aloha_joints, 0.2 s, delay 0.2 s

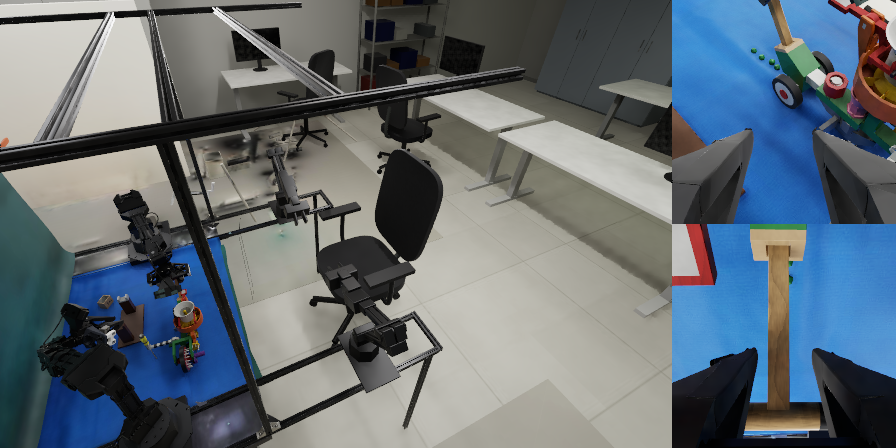R joints 14 30 -18 4 95 15, -118 -53 142, -1 -31 -95, 100 -4 0, 29. L joints 42 -12 39 -67 69 114, 54 136 231, -63 -63 -45, -71 70 0, 31. Camera -346 1033 1182, -32 -70 -63, -91 42 0
[0.737, -0.206, 0.680, -1.167, 1.204, 1.984, 0.47, 0.244, 0.516, -0.319, 0.074, 1.659, 0.258, 0.44]

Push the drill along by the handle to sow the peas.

[0.737, -0.206, 0.680, -1.167, 1.204, 1.984, 0.48, 0.242, 0.525, -0.421, 0.078, 1.723, 0.269, 0.46]
